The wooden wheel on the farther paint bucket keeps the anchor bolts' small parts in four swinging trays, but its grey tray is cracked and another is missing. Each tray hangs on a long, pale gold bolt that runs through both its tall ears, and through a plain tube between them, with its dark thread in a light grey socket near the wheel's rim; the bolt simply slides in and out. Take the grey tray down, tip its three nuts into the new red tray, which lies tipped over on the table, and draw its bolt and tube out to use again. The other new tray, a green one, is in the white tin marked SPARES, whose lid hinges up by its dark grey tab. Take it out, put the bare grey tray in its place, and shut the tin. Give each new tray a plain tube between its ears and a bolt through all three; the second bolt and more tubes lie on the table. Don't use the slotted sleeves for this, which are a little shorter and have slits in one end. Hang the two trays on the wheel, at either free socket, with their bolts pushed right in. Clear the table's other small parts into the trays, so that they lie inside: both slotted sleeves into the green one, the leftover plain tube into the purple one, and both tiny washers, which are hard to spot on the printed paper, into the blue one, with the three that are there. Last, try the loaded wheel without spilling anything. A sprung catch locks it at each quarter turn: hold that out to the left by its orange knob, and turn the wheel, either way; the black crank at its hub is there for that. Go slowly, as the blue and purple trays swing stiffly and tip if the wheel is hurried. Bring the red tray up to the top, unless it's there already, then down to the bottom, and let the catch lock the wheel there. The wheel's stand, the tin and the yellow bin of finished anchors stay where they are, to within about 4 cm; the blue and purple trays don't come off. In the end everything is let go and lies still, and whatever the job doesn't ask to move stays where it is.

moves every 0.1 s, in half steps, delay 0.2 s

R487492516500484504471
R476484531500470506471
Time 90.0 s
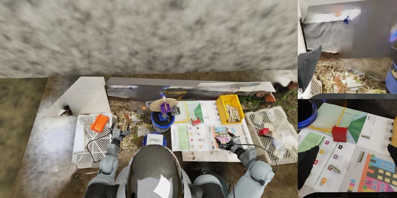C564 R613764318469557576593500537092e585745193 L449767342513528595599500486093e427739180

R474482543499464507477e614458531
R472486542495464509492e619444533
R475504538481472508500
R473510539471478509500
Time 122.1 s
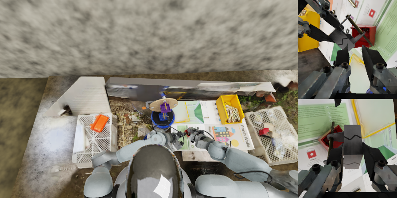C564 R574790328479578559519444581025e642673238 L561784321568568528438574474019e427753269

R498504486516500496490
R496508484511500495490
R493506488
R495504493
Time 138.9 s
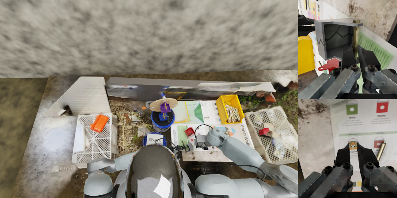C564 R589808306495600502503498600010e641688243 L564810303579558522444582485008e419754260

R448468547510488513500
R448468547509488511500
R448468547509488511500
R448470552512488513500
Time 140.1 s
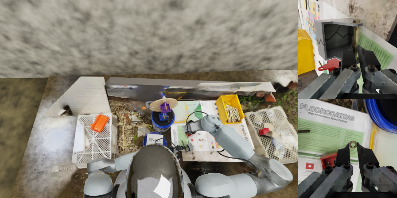C564 R557792335466593516479476595010e637703253 L564810303579558522444582485008e419754260

R447492556510488513500
R449494555510488513500
R449496555510488513500
R450498553509488511500
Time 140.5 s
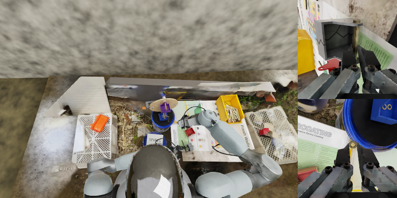C564 R545790346454587519472466590010e632711260 L564810303579558522444582485008e419754260

R451500548509490511500e465544530
R459500538506492509500e470538523
R468508526502498506500
R472510522
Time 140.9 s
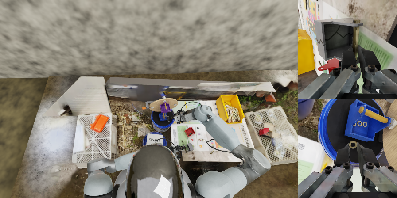C564 R535790355446582519467459585010e626718266 L564810303579558522444582485008e419754260

R472510516
R477508512
R484506509
R490508506
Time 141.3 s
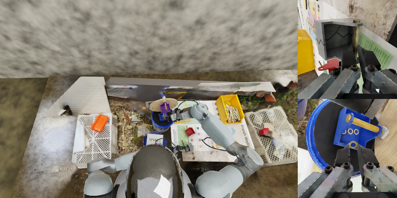C564 R530791358445581520468458585010e622722269 L564810303579558522444582485008e419754260

R491510504
R493512503
R493510505
R493510505
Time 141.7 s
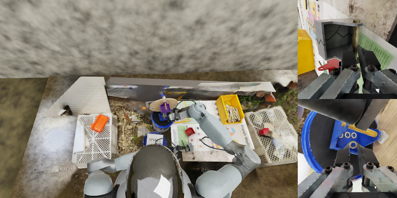C564 R528792359445581520468458585010e620724270 L564810303579558522444582485008e419754260

R491508506
R493506503
R497504503
hold
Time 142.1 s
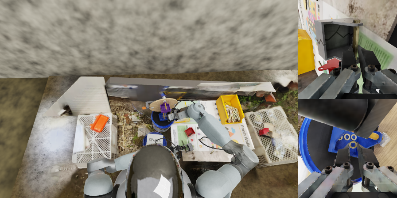C564 R527794360445581520468458585010e619724271 L564810303579558522444582485008e419754260

hold
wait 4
R500500500500498500508
R500500500500498500508
R500500500500500500506
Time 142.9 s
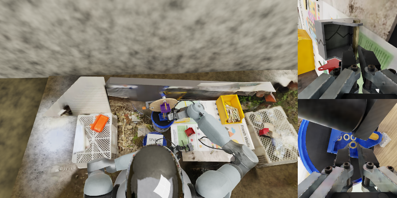C564 R526794360445581520468458585011e619725271 L564810303579558522444582485008e419754260

hold
hold
hold
hold
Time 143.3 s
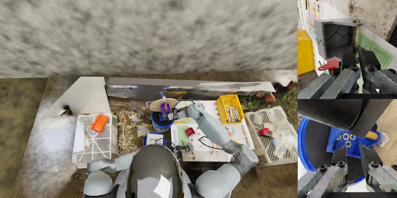C564 R527794360445581520468458585017e619725271 L564810303579558522444582485008e419754260

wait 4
R509490496
R517480493
R541474483
R557474477
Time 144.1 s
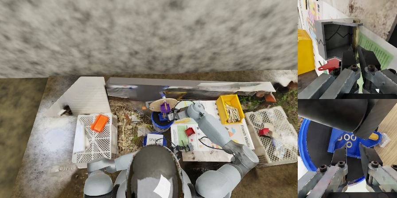C564 R527793360445581520468458585017e620724270 L564810303579558522444582485008e419754260

R545484484
R541492483498502496500
R548498476496504495500
R569506472494508491500
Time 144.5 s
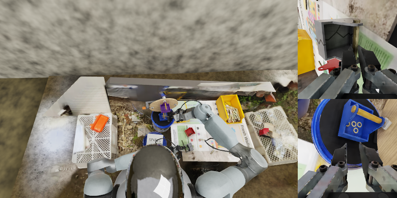C564 R536789356446582520468458585017e626718265 L564810303579558522444582485008e419754260

R569512472494510490500
R568514470492510490500e519484466
R542508481493506494500e510494477
R544508482495508493500
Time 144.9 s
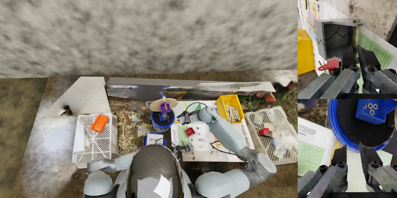C564 R549791351452586520470463588017e631714260 L564810303579558522444582485008e419754260

R556510479494510491500
R571514473493512488500
R543508483495508493500
R542508481495506493500
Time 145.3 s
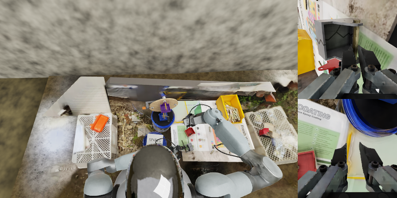C564 R559793347458589519474469591017e633710255 L564810303579558522444582485008e419754260

R556510477493510492500
R571514473491512489500
R544508482495508493500
R544510480495508493500
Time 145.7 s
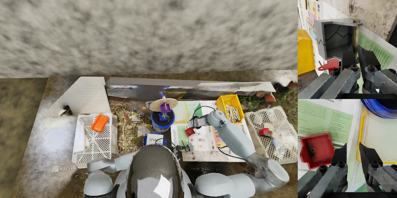C564 R570796343465592517478474594017e636706251 L564810303579558522444582485008e419754260

R555512475493510492500e507486480
R571514473491512489500e508482477
R548508485495508493500
R549508482495508493500
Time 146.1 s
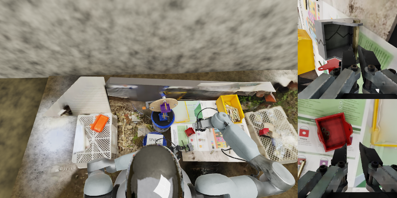C564 R580798338471595515483480596017e638702248 L564810303579558522444582485008e419754260

R559512476494510490500
R575516472493512488500
R547510483495506493500
R548512480493508492500
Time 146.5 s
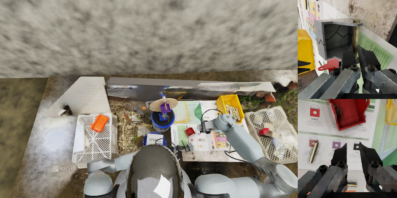C564 R592800333479597512488485598017e639697245 L564810303579558522444582485008e419754260

R557514477492510490500
R574516470491512489500
R550512480495508493500
R548512480495508493500
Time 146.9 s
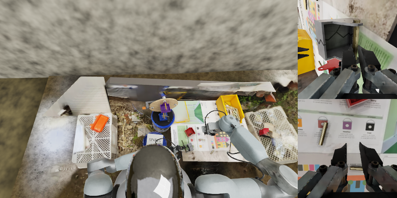C564 R603803329486599509493490599017e640694244 L564810303579558522444582485008e419754260

R558514474492510490500
R570514471491512489500
R548510480495508493500
R541508483495508493500
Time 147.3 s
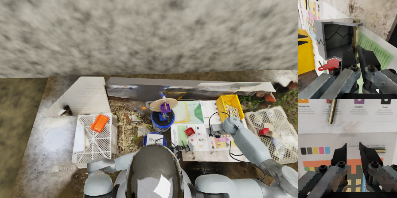C564 R613805325492600505499495600017e641691242 L564810303579558522444582485008e419754260

R536508483495508493500e500502494
R537508485496506495500
R530506488497504497500
R524504490497504497500
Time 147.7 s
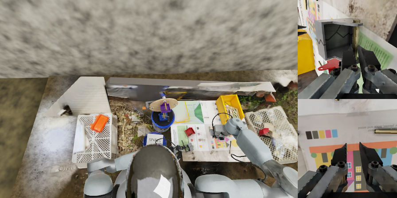C564 R620807322496600503503497600017e641690242 L564810303579558522444582485008e419754260

R521504494
R519504494498504496500
R517502493
R513502495
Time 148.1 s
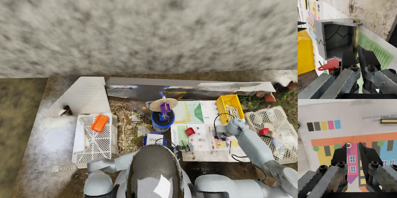C564 R624808320498600501505499600017e641690241 L564810303579558522444582485008e419754260

R513502495497502499500
R513502495
R509502496
R506502498
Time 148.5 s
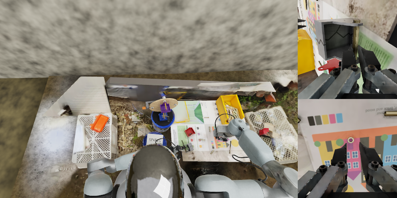C564 R625808319499600501506499600017e641689241 L564810303579558522444582485008e419754260

R504500498
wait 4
R502514499
R502526499
R499530498
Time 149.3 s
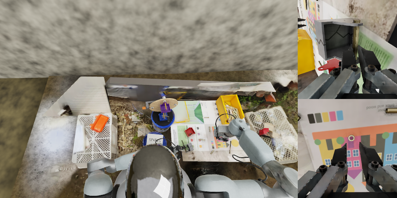C564 R626809319499600500507500600017e641690241 L564810303579558522444582485008e419754260

R500524500
R500516500
R500514500
R501512502
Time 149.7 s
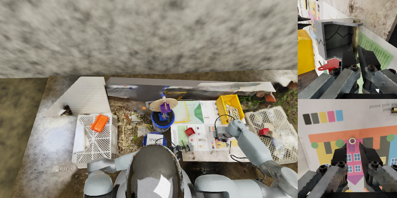C564 R626813319499600500507500600017e641693241 L564810303579558522444582485008e419754260

R500512500
R498512501
R498510501
R498508501
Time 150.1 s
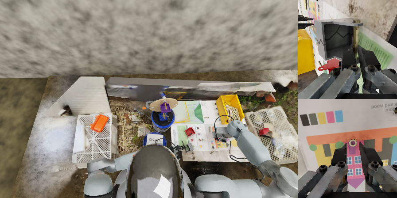C564 R627816319499600500507500600017e640694242 L564810303579558522444582485008e419754260

R501508502
R501506502
R500506500
R500506500
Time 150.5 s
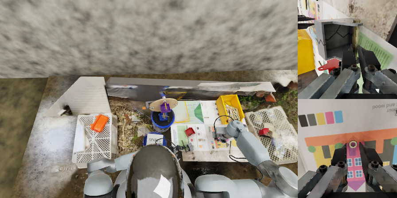C564 R627816319499600500507500600017e640695242 L564810303579558522444582485008e419754260

R500504500
R500504500
R500506500
R500506500
R500504500
R500504500
R500506500
R500506500
R500504500
R500504500
R500506500499502498493
R500506500499502498493
R499504498500500500494
R498504496
R498504496
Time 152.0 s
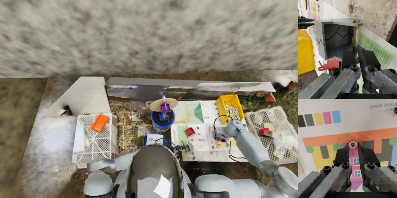C564 R627817320499600500507500600011e640696242 L564810303579558522444582485008e419754260

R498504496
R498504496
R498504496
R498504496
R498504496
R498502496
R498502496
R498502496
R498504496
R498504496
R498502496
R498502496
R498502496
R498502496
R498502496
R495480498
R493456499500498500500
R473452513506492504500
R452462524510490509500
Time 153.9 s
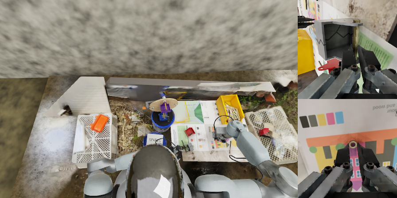C564 R626814318499600500507501600011e640694242 L564810303579558522444582485008e419754260

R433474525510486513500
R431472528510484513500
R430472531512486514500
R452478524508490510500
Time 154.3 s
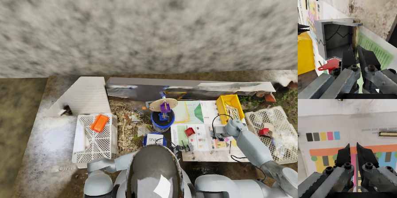C564 R617809321492600504500496600009e641691241 L564810303579558522444582485008e419754260

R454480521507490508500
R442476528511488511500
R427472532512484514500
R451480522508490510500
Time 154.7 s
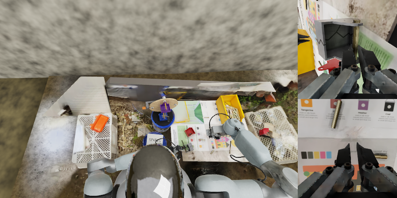C564 R604805326483598509492489599009e641691241 L564810303579558522444582485008e419754260

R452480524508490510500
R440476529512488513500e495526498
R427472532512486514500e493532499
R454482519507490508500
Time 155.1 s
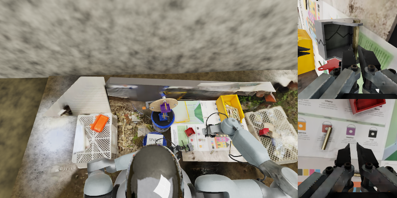C564 R593801330474596513485482597009e641694242 L564810303579558522444582485008e419754260

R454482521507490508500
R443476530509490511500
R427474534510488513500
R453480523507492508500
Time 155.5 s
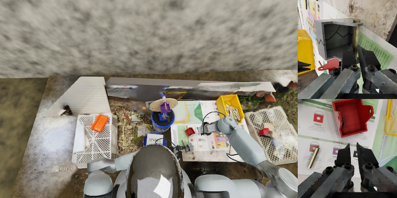C564 R584799333468593515480477595009e639698242 L564810303579558522444582485008e419754260

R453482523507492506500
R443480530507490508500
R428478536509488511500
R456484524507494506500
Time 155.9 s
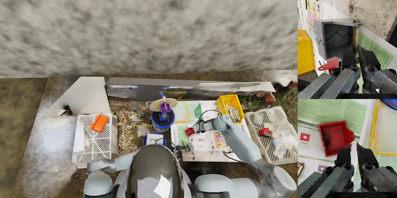C564 R572796338460590517475471592009e637705245 L564810303579558522444582485008e419754260

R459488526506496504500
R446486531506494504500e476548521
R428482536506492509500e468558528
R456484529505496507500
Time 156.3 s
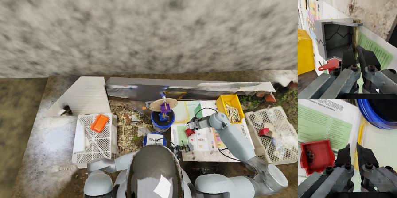C564 R561794343455588518471467590009e634712248 L564810303579558522444582485008e419754260

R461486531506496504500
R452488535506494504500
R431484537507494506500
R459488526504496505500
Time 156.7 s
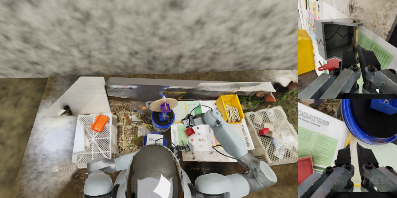C564 R551792348451585519470463588009e629720253 L564810303579558522444582485008e419754260

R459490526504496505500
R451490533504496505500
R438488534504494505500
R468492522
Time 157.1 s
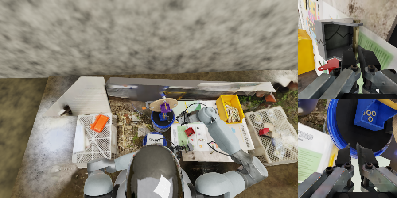C564 R540790353447582519468459586009e624725259 L564810303579558522444582485008e419754260

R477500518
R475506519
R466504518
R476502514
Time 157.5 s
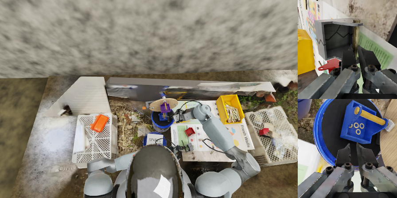C564 R533791357446582519467458585009e619729264 L564810303579558522444582485008e419754260

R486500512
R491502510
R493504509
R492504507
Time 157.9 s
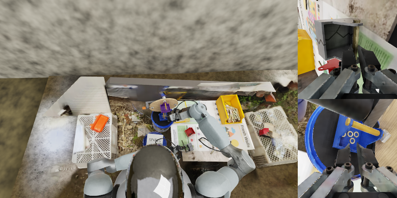C564 R529792358446582519467458585009e616731266 L564810303579558522444582485008e419754260

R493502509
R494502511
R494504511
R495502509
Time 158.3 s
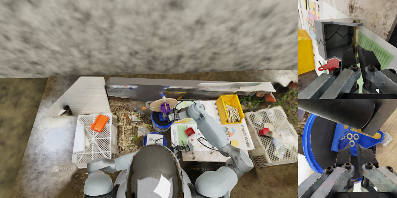C564 R527794359446582519467459585009e615732267 L564810303579558522444582485008e419754260

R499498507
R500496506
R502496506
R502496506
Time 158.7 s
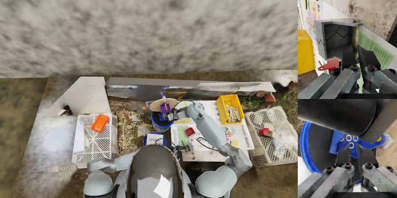C564 R527794360446582519467458585009e614732268 L564810303579558522444582485008e419754260

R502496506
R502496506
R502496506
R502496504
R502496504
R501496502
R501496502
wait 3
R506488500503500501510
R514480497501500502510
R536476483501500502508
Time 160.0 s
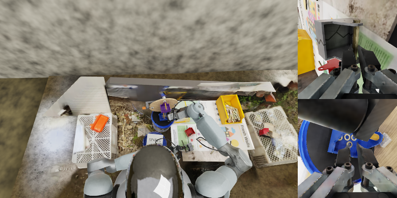C564 R527794360446582520467458585010e615732267 L564810303579558522444582485008e419754260

R554476474
R544486480
R538494482498502496500
R544498476496504495500
